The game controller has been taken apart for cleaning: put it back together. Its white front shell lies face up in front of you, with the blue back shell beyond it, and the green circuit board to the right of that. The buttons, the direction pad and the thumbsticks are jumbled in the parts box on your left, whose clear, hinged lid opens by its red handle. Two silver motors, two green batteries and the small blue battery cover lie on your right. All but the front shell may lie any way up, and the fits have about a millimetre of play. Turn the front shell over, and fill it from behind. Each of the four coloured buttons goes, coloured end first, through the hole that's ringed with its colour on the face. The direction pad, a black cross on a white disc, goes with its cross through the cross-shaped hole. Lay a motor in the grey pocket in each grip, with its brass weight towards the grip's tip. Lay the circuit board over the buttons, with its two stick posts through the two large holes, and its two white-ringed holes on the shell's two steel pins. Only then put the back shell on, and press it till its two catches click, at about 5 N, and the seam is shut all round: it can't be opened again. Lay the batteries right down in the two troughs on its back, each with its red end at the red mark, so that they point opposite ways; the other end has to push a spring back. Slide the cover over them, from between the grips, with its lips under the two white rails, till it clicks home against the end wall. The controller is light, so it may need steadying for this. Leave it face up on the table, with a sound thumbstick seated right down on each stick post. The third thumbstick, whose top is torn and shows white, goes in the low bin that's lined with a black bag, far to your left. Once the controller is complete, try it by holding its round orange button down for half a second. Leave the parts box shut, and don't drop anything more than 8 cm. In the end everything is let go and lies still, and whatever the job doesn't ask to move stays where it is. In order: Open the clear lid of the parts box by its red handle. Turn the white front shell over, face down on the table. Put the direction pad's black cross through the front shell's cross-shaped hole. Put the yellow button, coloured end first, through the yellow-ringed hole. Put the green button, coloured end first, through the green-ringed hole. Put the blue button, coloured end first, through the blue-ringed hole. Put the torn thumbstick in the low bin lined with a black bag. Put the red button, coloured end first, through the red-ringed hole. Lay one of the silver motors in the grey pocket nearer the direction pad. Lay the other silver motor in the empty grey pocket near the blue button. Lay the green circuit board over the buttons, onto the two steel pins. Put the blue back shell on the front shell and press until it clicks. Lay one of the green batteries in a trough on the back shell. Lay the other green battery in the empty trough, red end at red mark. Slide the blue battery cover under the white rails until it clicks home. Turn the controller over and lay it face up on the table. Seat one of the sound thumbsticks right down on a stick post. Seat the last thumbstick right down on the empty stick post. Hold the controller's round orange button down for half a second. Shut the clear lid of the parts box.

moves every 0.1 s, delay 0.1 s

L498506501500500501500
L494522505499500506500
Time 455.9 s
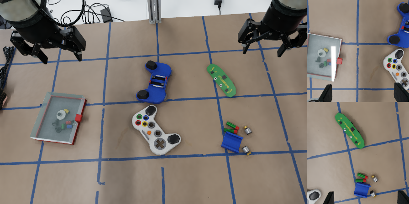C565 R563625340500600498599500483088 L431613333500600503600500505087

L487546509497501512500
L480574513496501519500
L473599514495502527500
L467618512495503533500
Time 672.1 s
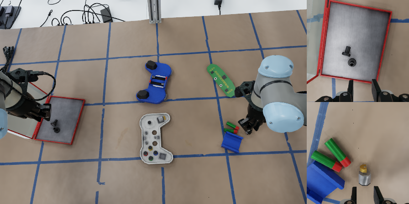C565 R577696307510597476592500538027 L390671315500600500600500503030

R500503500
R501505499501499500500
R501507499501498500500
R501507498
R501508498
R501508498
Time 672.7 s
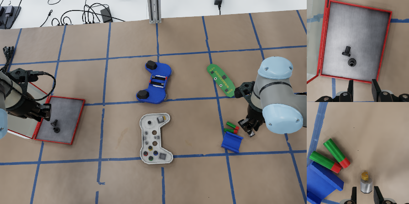C565 R577697307510597477592500539027 L390671315500600500600500503030

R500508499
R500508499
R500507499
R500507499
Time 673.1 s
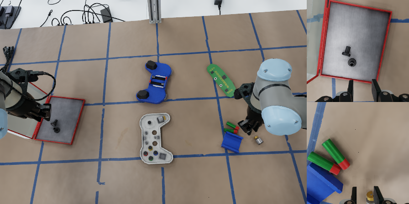C565 R577699307510597477592500540027 L390671315500600500600500503030

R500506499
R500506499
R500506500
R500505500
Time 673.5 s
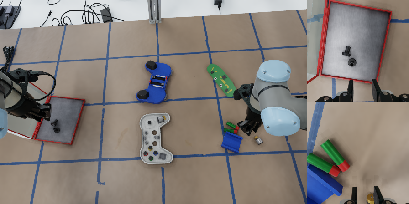C565 R577700307510597477592500540027 L390671315500600500600500503030

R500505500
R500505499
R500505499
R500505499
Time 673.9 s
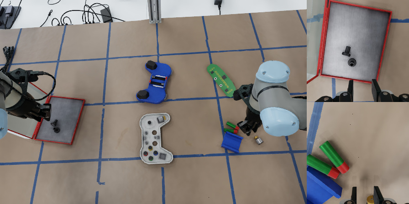C565 R577701307510597477592500540027 L390671315500600500600500503030

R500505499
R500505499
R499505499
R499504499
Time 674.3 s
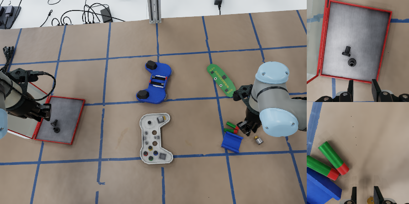C565 R577702307510597477592500540027 L390671315500600500600500503030

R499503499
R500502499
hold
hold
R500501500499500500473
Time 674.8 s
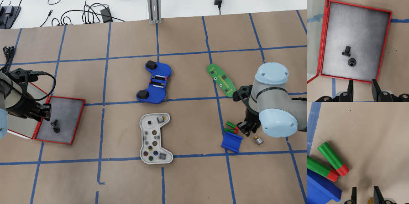C565 R577703307510597477592500540027 L390671315500600500600500503030

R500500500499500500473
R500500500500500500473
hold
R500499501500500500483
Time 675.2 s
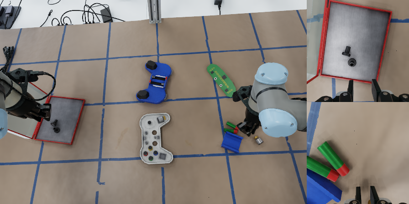C565 R577703307510597476592500540009 L390671315500600500600500503030

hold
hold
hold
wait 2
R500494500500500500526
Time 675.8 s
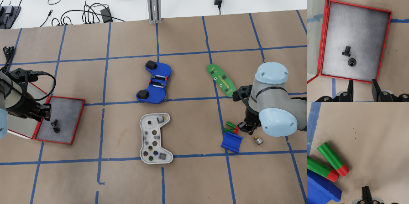C565 R577703307510597476592500540001 L390671315500600500600500503030

R500488500500500500526
R500482500500500500526
R500484500500500500526
R503486496500499500515
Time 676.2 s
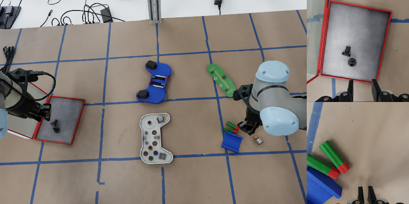C565 R577701307510597476592500540018 L390671315500600500600500503030

R506489492
R508491489500498500500
R509492487500497500500
R509493487500497500500
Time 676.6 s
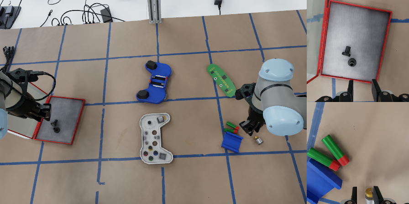C565 R578698306510597476591500541027 L390671315500600500600500503030

R509494487
R508495488500497500500
R506496491
R506498492
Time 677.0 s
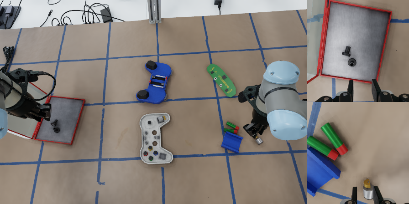C565 R580696303511597477590500543026 L390671315500600500600500503030

R506499492
R506500492500499500500
R506501492
R505501493500498500500
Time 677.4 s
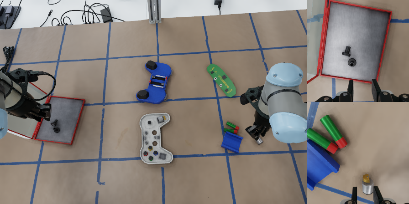C565 R581696301511597477590500544026 L390671315500600500600500503030

R505501494
R505501494
R504501495
R504501495
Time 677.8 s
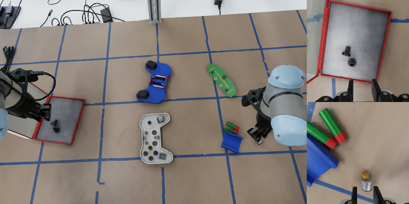C565 R583696300512597477589500545026 L390671315500600500600500503030

R503501495
R503501496500499500500
R503501496
R503501496
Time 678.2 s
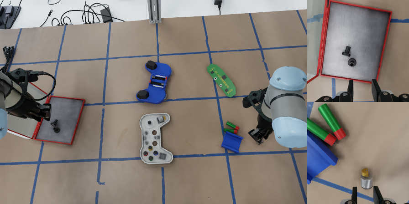C565 R583696299512597477589500546026 L390671315500600500600500503030

R503501496
R503501496
R503501496500499500500
R503501496
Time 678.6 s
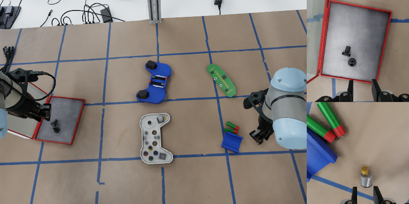C565 R584696298512597477589500546026 L390671315500600500600500503030

R503501496
R503501496
R503500497
R502500498
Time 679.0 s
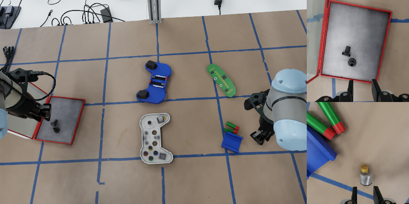C565 R585696297512597477588500547026 L390671315500600500600500503030

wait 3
R501503500500498500500
R502505501500497500500
R502507502500496500500
R502508501500496500500
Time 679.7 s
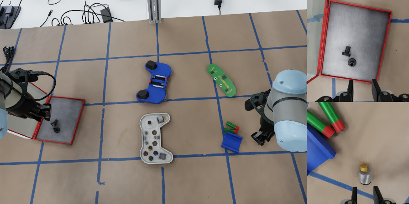C565 R585697297512597477588500548026 L390671315500600500600500503030

R502508501500497500500
R501508500
R500508500
R500508500
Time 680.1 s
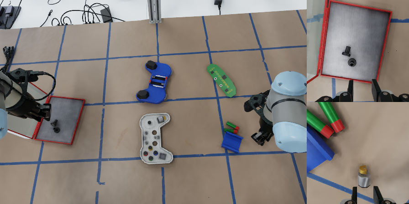C565 R586698297513597478586500550026 L390671315500600500600500503030

R500507500
R500507500
R500506500
R500506500
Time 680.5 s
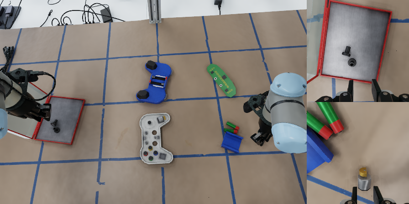C565 R586700297513597478586500551026 L390671315500600500600500503030

R500505500
R500505500
R500505500
R499505500
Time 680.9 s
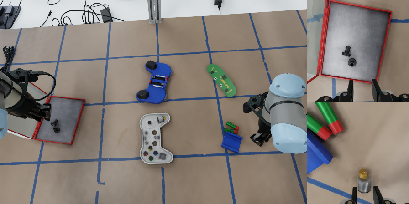C565 R586701297513597478586500551026 L390671315500600500600500503030

R499505500
R499505500
R499505500
R499505500
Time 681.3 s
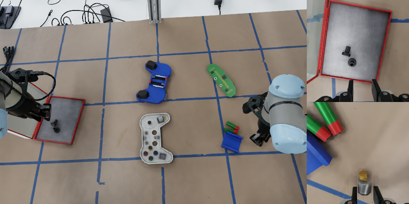C565 R586702297513597478586500551026 L390671315500600500600500503030

R500505500
R500504499
R500503499
R500502499
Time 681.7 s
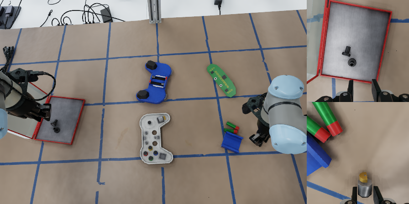C565 R586703297513597478586500551026 L390671315500600500600500503030

R500501500
hold
R499500500500500500474
R499500500500500500474
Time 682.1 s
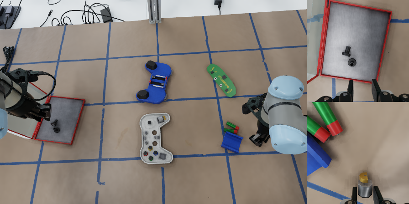C565 R586703297513597478586500551026 L390671315500600500600500503030

R500500500500500500474
hold
R500500500500500500481
R500500500500500500481
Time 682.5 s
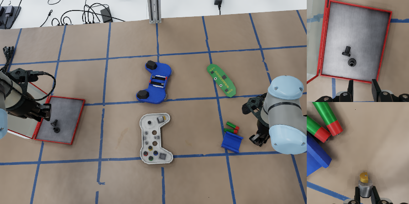C565 R586703297513597478586500551019 L390671315500600500600500503030

R500494500500500500481
R500488500
R500482500
R500477501
R500478501
R500481501502508500490
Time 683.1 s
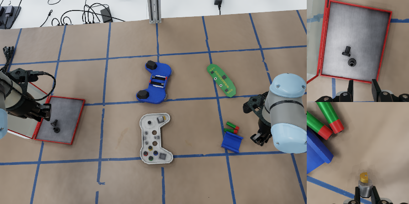C565 R586700297513597478586500551019 L390671315500600500600500503030

R500485500504515500490
R500488500505522500490
R500490500506527500490
R500492500507529500490
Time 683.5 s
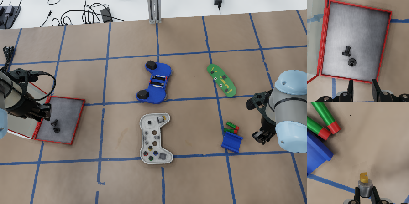C565 R586696297511597479591499542019 L390671315500600500600500503030

R499493500507530500490
R499493500507531500490
R500493500508531500490
R500493500508531500490
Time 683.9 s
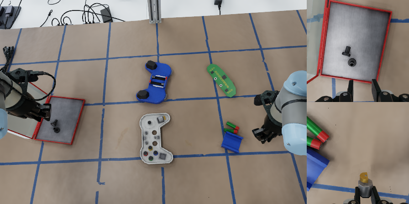C565 R585694297506598482598497518019 L390671315500600500600500503030

R500493500508531500490
R500492501507531500490
R500492501507532500490
R500492501507532499490
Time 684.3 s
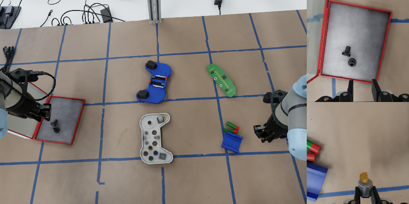C565 R585693297502599488600497492019 L390671315500600500600500503030

R500493501507532499490
R500493500507531499490
R500493500508531500490
R500493500508531500490
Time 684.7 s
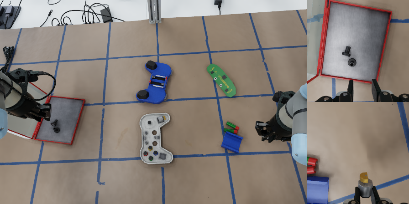C565 R585691297500600493594497466019 L390671315500600500600500503030

R500493501508531500490
R500494501506524500490
R500496501504516500490
R500498500502509500490
